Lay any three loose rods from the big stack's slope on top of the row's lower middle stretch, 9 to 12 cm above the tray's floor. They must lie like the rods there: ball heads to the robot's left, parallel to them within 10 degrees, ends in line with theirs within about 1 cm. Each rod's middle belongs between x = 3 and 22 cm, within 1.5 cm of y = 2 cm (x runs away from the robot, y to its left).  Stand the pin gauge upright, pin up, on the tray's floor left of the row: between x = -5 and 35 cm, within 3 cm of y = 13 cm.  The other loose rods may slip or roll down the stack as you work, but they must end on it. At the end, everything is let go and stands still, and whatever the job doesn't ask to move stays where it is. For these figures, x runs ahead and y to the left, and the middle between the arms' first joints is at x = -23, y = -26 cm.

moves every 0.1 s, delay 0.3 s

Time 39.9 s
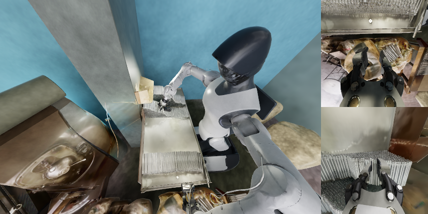C551 R491714416461587469411455487012e567639490 L538712243495593536600502507029e583597249

R495503518
R495503519
R496503515
R497503513
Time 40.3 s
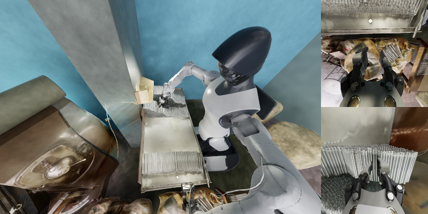C551 R488716425460586469411455488012e571639493 L538712243495593536600502507029e583597249

R498503511
R498502509
R498502508
R499502508
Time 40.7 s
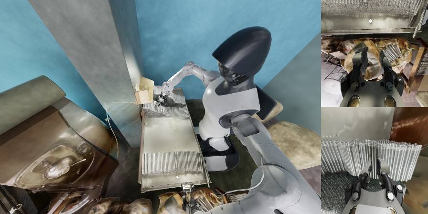C551 R487717430460586469411455488012e573639493 L538712243495593536600502507029e583597249

R499502509
R499502506
R500501503
hold
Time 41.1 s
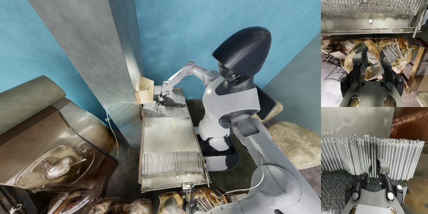C551 R486717432460586469411455488012e574639494 L538712243495593536600502507029e583597249

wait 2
R500503501
R498507501
R497509500
R497506498
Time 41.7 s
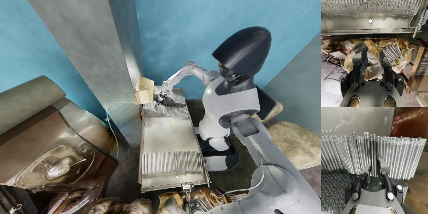C551 R486718433460587469411455488012e574639494 L538712243495593536600502507029e583597249

R498504498
R498502499
R499502499
R499502498
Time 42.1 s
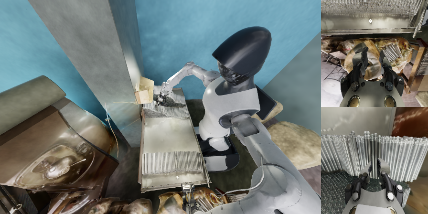C551 R485720433460587470411455488012e573639493 L538712243495593536600502507029e583597249

R499503498
R499503498
R499503499
R499502500500500500489
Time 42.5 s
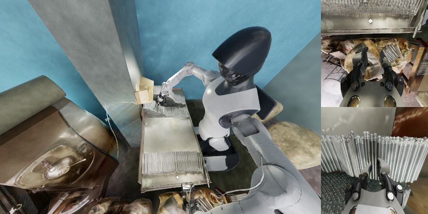C551 R485721433460587469411455489012e572640493 L538712243495593536600502507029e583597249

R500500501500500500489
R502499502500500500493
R503498502500500500494
R502499501500500500494
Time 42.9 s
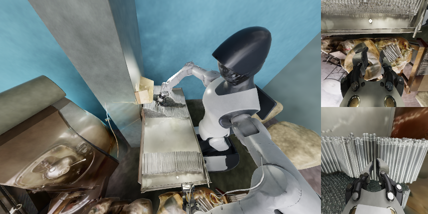C551 R484721432460586469411455489008e572640493 L538712243495593536600502507029e583597249

hold
R500500500
R499501499
R499502499
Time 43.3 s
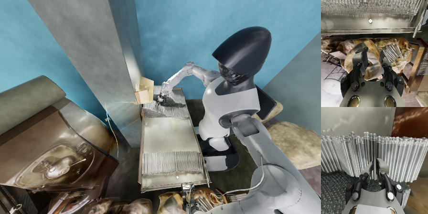C551 R485721433460586469411455489008e573639493 L538712243495593536600502507029e583597249

R500500500
R500500500
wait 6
R510487491
R519474483
R518479471499500499494
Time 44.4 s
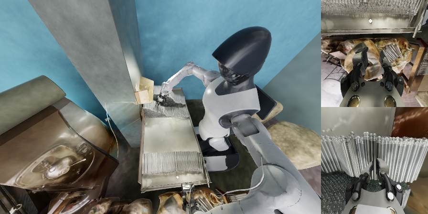C551 R485721433460586469412455489008e573639493 L538712243495593536600502507029e583597249

R511490467
R511498463500500499494
R508499473
R508500473499500499494
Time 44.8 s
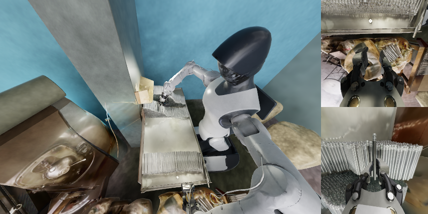C551 R492715424461587470410457490008e573639493 L538712243495593536600502507029e583597249

R509500470
R513500461499500499494
R509500473e489511491
R509500473499499499494e489512490
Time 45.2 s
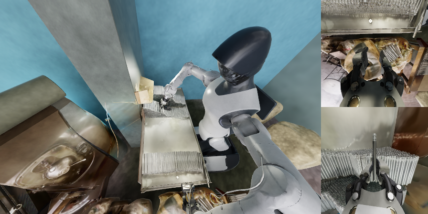C551 R495715413462588470410458491008e568640490 L538712243495593536600502507029e583597249

R510500469500500498494
R513500461499500498494
R508499472
R509499473
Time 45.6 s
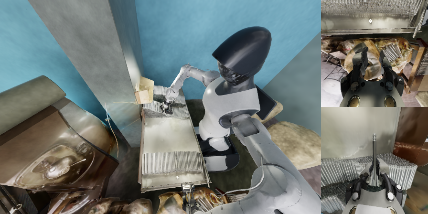C551 R500716402464589471408461492008e563644486 L538712243495593536600502507029e583597249

R510500469500501499494
R514500461499500498494
R509499473
R508499474499500499494e490513483
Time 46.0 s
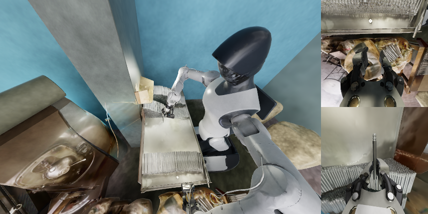C551 R503716391465589471408461493008e556647480 L538712243495593536600502507029e583597249

R509500470500501498494e487515477
R514500461
R509499473
R509499473499500499494
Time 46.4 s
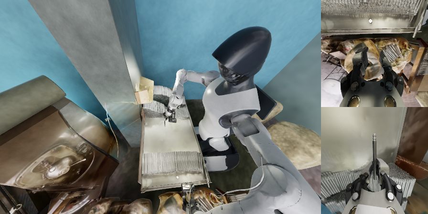C551 R507717380467590471407464494008e551650472 L538712243495593536600502507029e583597249

R509501470499502498494
R513500462
R509499474
R510500474500500498494
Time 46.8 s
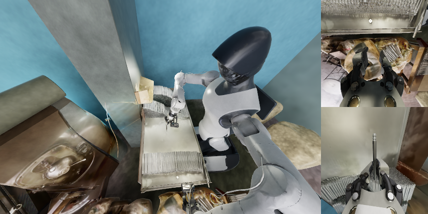C551 R511717368468590470406465495008e546654463 L538712243495593536600502507029e583597249

R510501470e488498471
R513500462499500498494e487497465
R509499474
R508499475500500499494
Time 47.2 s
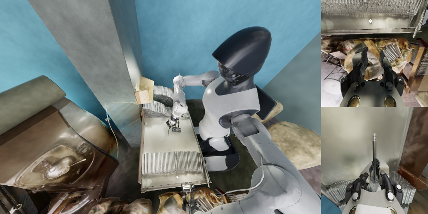C551 R516718357470591471405468496008e542656452 L538712243495593536600502507029e583597249

R510500470500501499494
R513500463499501499494e492495464
R511500475e493491475
R508499475500500499494
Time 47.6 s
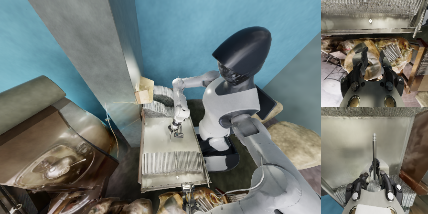C551 R519718346471591470405469497008e539655441 L538712243495593536600502507029e583597249

R509500469
R513500463500501498494
R511499475e498492475
R510499475e499490475
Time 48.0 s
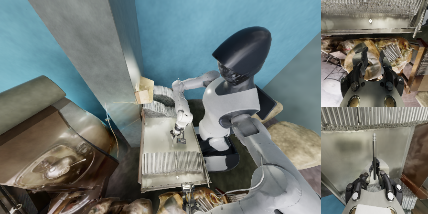C551 R523719335473592471404471498008e537654430 L538712243495593536600502507029e583597249

R508500470500500500494
R512501463499500498494
R510501474
R508503474
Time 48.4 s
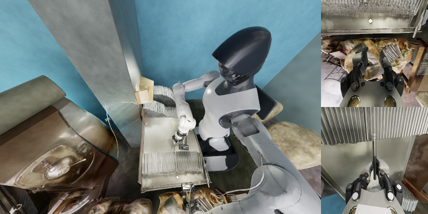C551 R527719324474592471404473499008e538653418 L538712243495593536600502507029e583597249

R508507469e509497469
R510509466e512498466
R506505477
R504506481
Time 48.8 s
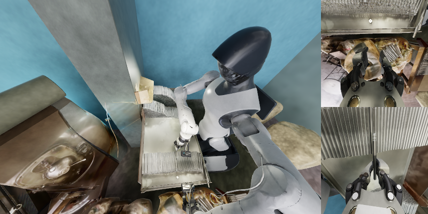C551 R530722312476592470403475500008e541653408 L538712243495593536600502507029e583597249

R504508482
R505508483
R504506486
R503505489
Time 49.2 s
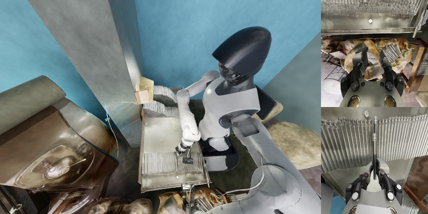C551 R532725304475592471403474499008e545653398 L538712243495593536600502507029e583597249

R502504490
R502503491
R502502492
R503503493
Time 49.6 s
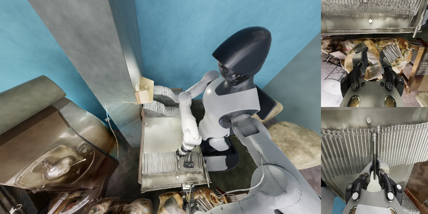C551 R533727299476592471403474499008e548654393 L538712243495593536600502507029e583597249

R503503493
R502502495
R501500497
hold
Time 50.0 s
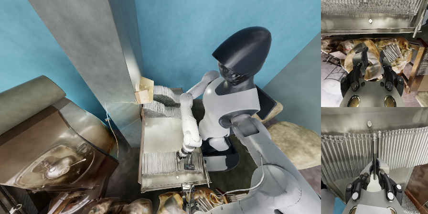C551 R533728297476592471403474499008e550654391 L538712243495593536600502507029e583597249

hold
hold
R501503499499501499494
R501506499
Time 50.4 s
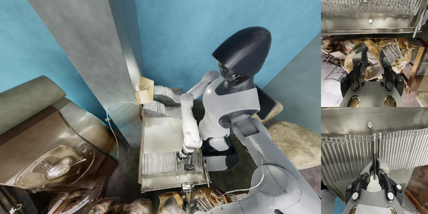C551 R533728296476592470403474499008e551655390 L538712243495593536600502507029e583597249

R500506500
R499505500
R500505499
R501504500
R501503500
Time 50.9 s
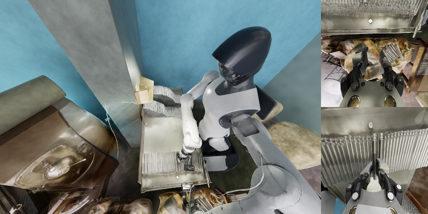C551 R533730296476592470403475500008e551655390 L538712243495593536600502507029e583597249

R500502500500500500514e503506500
R500501500500500500510e503506500
R501500501500501499507
R499500502
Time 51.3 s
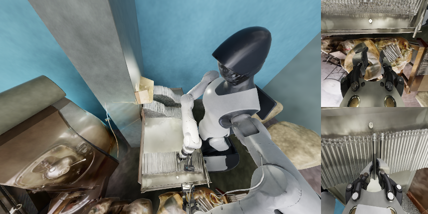C551 R533732296475592470403474500009e552656390 L538712243495593536600502507029e583597249

hold
hold
hold
hold
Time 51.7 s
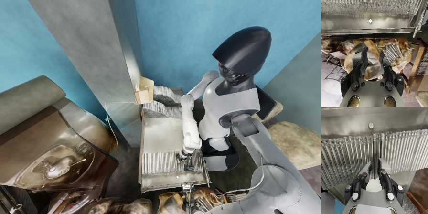C551 R533732296476592470403475500016e551657392 L538712243495593536600502507029e583597249

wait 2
R501485511
R501470521
R496472528
R492481532
R490487536
R492491523
R492494523500500501500
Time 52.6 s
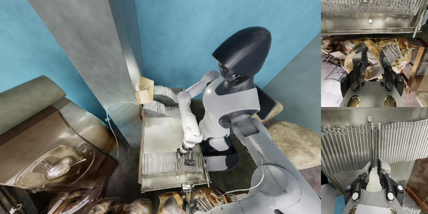C551 R534722306476592470403475500016e545655400 L538712243495593536600502507029e583597249

R492494529500499502500
R488494536501499503500e486485534
R491496523e490484521
R490498523500499503500
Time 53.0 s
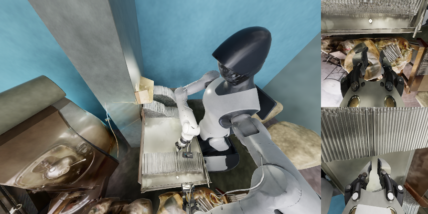C551 R531719317476592470403474500016e540653411 L538712243495593536600502507029e583597249

R489499529500499504500
R486500538501499505500
R491500524
R491501524500499502500
